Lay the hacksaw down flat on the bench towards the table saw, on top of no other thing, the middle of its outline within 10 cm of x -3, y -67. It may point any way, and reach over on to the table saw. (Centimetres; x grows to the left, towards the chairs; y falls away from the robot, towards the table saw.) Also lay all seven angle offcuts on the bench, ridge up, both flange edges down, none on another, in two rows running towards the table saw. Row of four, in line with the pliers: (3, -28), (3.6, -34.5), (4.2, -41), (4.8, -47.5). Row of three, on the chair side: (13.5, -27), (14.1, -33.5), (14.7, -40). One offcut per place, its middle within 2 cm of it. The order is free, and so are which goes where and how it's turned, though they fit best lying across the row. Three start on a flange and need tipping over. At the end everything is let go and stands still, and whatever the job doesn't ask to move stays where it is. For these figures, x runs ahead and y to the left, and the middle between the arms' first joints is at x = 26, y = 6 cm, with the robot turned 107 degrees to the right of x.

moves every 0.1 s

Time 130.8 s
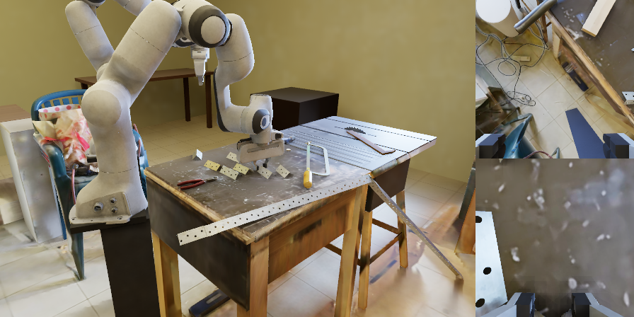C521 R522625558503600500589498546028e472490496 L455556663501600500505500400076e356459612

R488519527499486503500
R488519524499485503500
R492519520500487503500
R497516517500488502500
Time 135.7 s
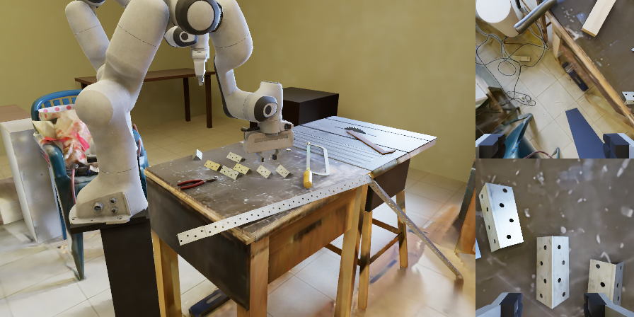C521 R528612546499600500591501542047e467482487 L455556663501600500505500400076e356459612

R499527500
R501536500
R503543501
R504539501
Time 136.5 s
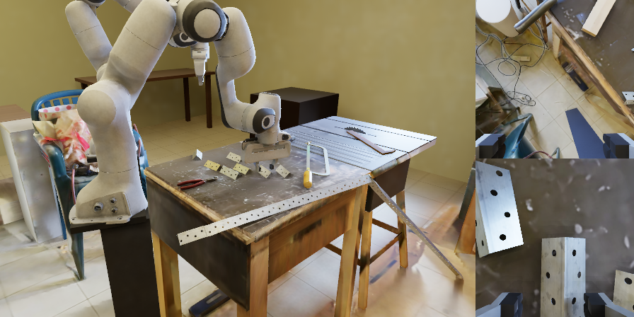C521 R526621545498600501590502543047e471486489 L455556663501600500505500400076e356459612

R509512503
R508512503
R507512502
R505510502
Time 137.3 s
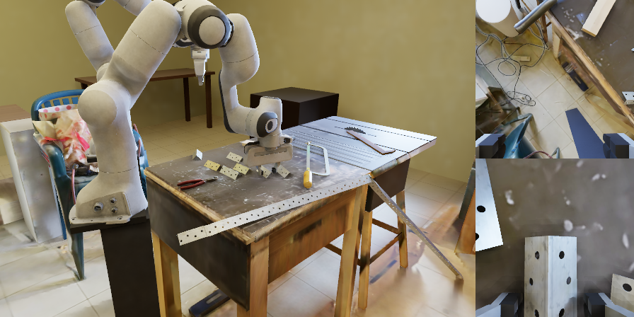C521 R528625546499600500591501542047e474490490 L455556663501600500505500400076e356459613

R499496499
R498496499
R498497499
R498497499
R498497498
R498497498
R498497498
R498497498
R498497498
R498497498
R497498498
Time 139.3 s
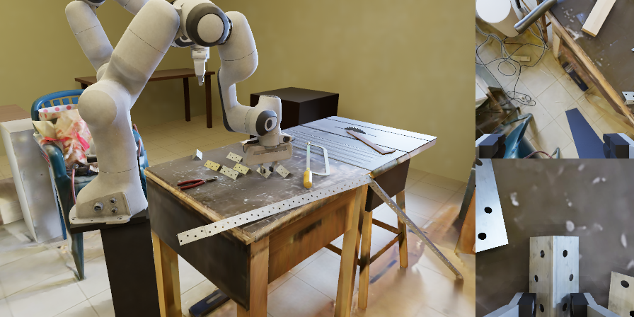C521 R528624546500600499590501543026e473488490 L455556663501600500505500400076e356459613

hold
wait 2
R501507500
R501511500
R501515500
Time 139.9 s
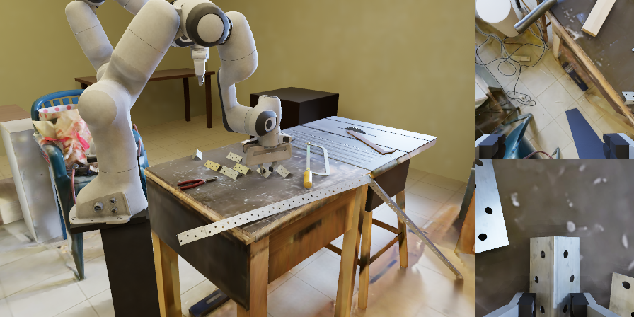C521 R528624546500600500590500543026e473488490 L455556663501600500505500400076e356459613

R501518500
R500518502
R500519503
R498519508500501501500
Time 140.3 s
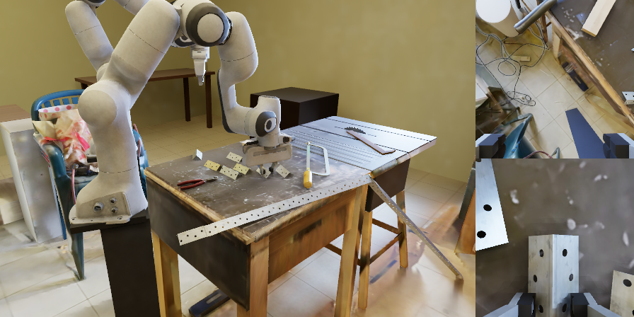C521 R528624546501600500591499542026e473489490 L455556663501600500505500400076e356459613

R497520513500502501500
R494519520
R491519526
R489519530500496502500
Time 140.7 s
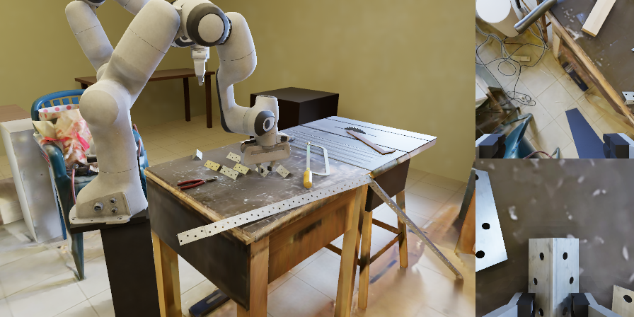C521 R526624550501600500591499541027e472489492 L455556663501600500505500400076e356459613

R489519530500493502500
R490519528500489502500
R490518527500486502500
R489519527500484502500
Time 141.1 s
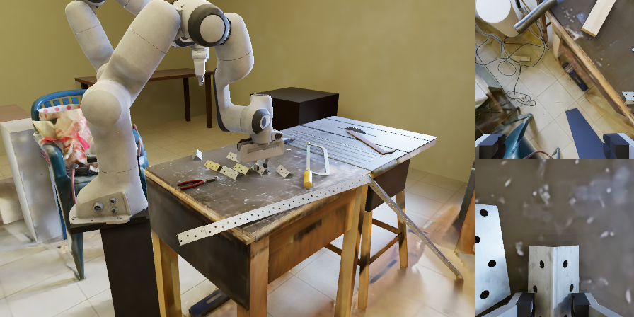C521 R522624556502600500587498549027e472489496 L455556663501600500505500400076e356459613

R489520526500484503500
R492519522500486503500
R493520519500488503500
R494521517500489503500
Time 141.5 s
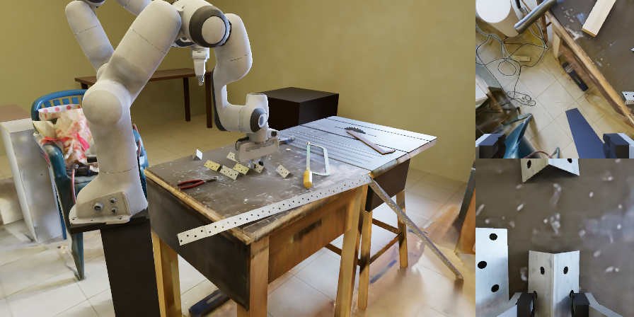C521 R519624561503600500581497559028e471489497 L455556663501600500505500400076e356459613

R494522516500490503500
R494522516500491504500
R495522514500493504500
R495523514499493504500
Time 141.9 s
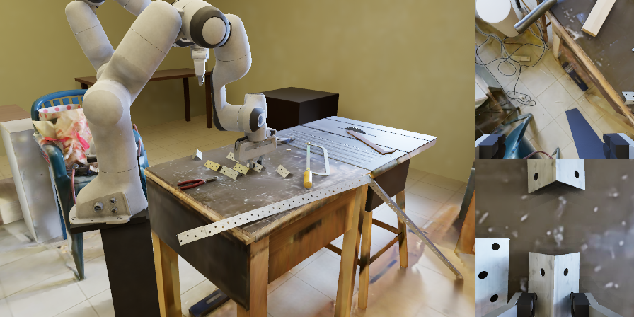C521 R518624563503600501578497563028e471490498 L455556663501600500505500400076e356459613

R494524514499492504500
R494524514499493504500
R495524513500494504500
R496525511500495504500
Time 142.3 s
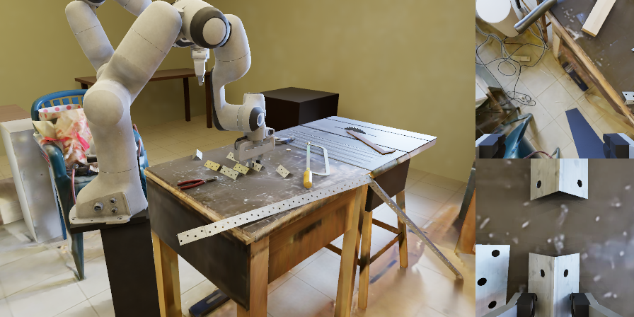C521 R517624565504600500575497566028e471490499 L455556663501600500505500400076e356459613

R497524509500496504500
R497524509500497504500
R497524509500497504500
R497523509500497504500
R500500500500500500500
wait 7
R500493500
R500485500
R500468500
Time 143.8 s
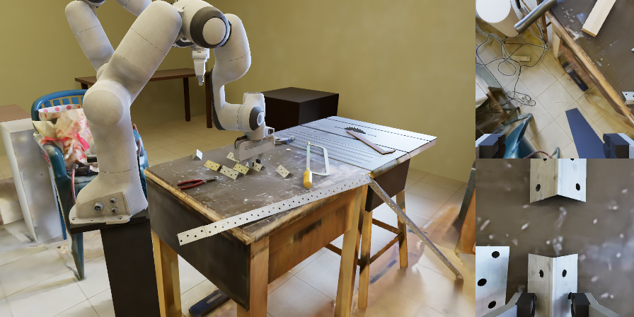C521 R517623565504600501575497566028e471489498 L455556663501600500505500400076e356459613

R500452498
R512456489499505501521
R522466481499509502521
R542482468500516504512
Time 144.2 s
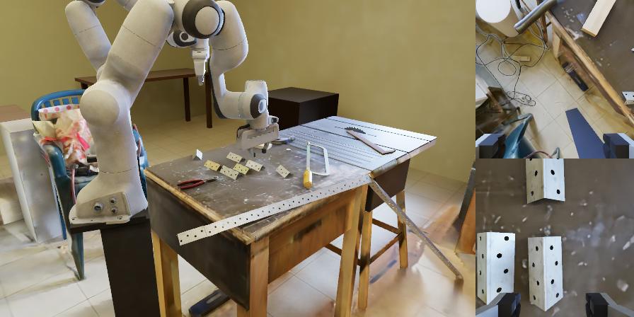C521 R522612562506600500579496561050e467483494 L455556663501600500505500400077e356459613

R558495459501521506500
R568501458501523506500
R572505460502524506500
R555509477503517506500
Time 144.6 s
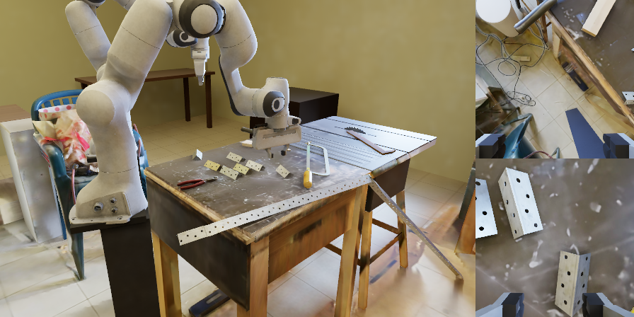C521 R540608547504600497591497541045e469484488 L455556663501600500505500400077e356459613

R537512492503511506500
R519513504503506505500
R509511510503503505500
R505509510503501504500
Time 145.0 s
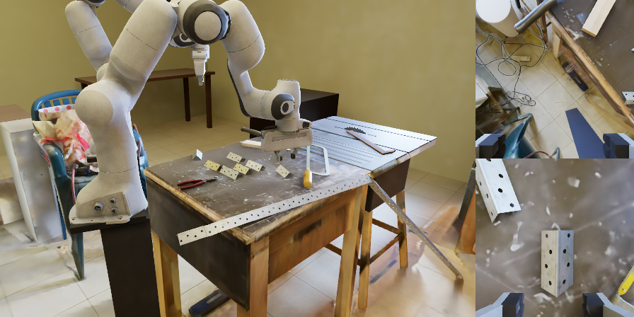C521 R546610544503600498594498535045e472487487 L455556663501600500505500400077e356459613

R504507509502501504500
R504506509502501504500
R504506509502501503500
R504506509502500503500
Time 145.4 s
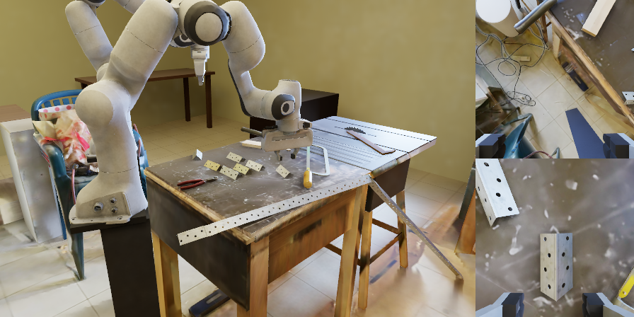C521 R546610545501600499594499533045e473488487 L455556663501600500505500400077e356459613

R504505506
R503504502
R502502499
R501500498
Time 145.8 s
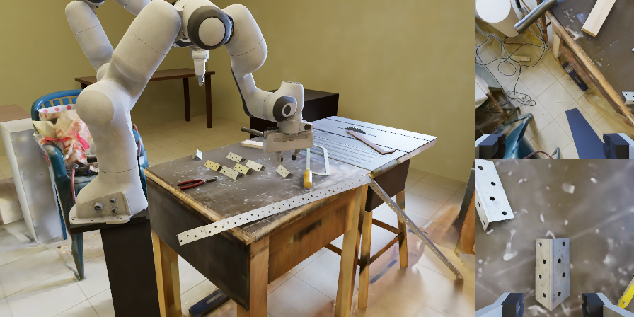C521 R547612546499600500594501534045e474489488 L455556663501600500505500400077e356459613

R499498498
R499497499
R498497500
R499497500
R499497499
R499497499
R499497499
R499497499
R499497499
R499497499
R499498499
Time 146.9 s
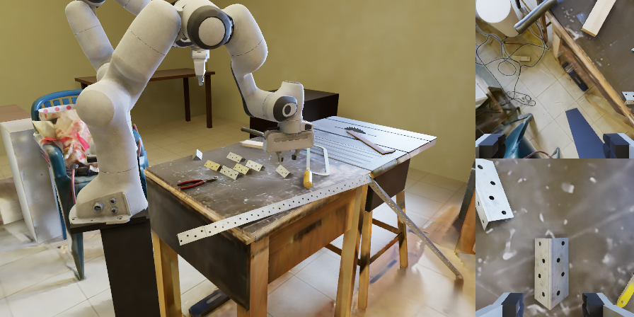C521 R547612546499600500594500534045e474489488 L455556663501600500505500400077e356459613

R498499499
R498500499
R497500499
R497500499
R498504497
R499507495
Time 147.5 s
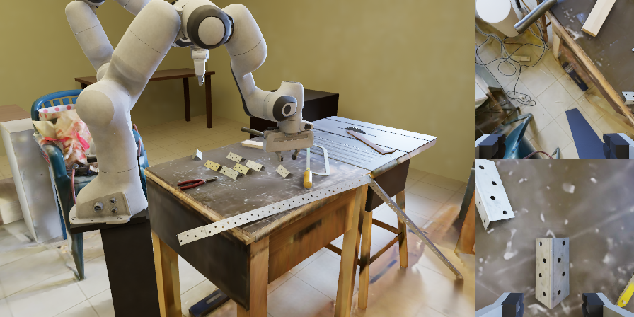C521 R547612546499600500594500534045e474489488 L455556663501600500505500400077e356459613

R500517495
R501527496
R502535499
R503542503
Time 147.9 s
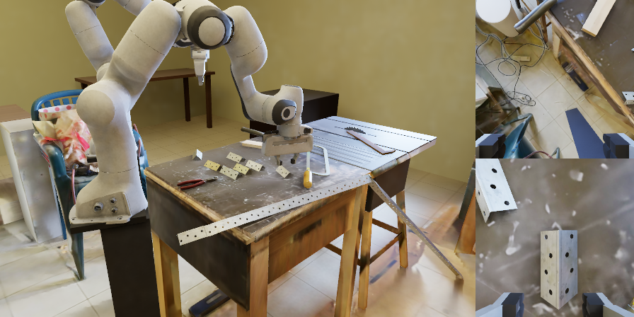C521 R545616544498600499594502534045e475490488 L455556663501600500505500400077e356459613

R504537505
R506530506
R508521506
R511514505
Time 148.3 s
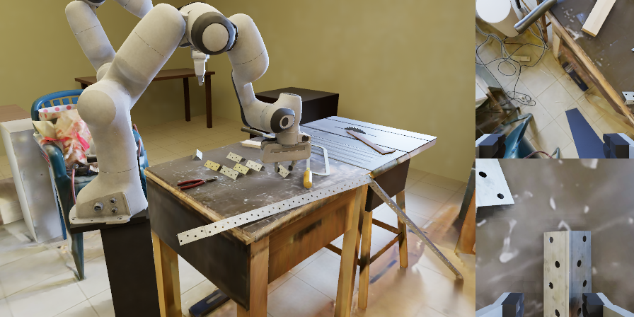C521 R544622544497600500594503533045e477493489 L455556663501600500505500400077e356459613

R511511505500500497500
R511510505500500497500
R510511505
R510511505
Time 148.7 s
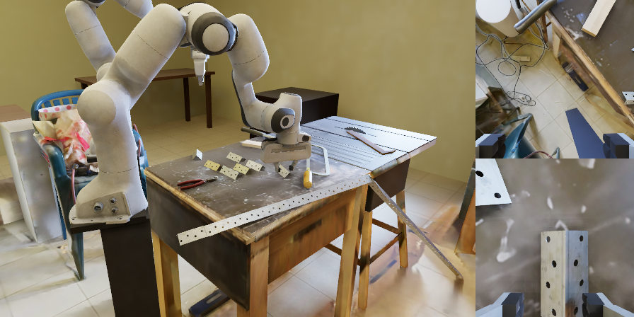C521 R545622544498600500594502534045e477494489 L455556663501600500505500400077e356459613

R509511505
R506510504
R504506502
R502502501
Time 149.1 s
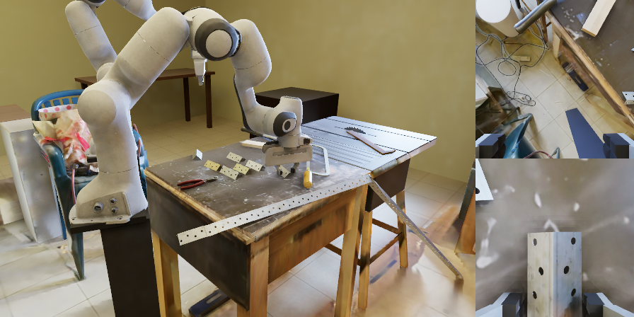C521 R547625545499600500594501534045e479497490 L455556663501600500505500400077e356459613

R501498500
R500496499
R499496499
R498497499
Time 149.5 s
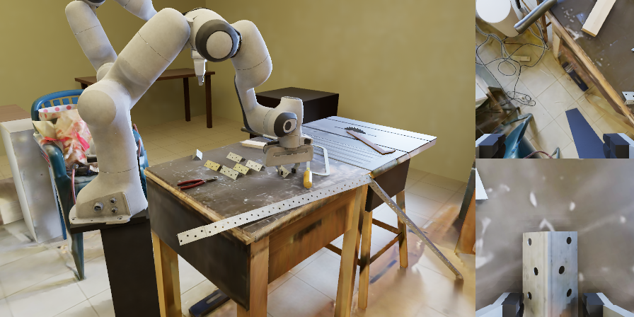C521 R547625545500600500594500533045e479497490 L455556663501600500505500400077e356459613

R498497499
R498497499
R498497499
R498497499
R498497499
R498497499
R498497499
R497497499
R497498498
R497499498
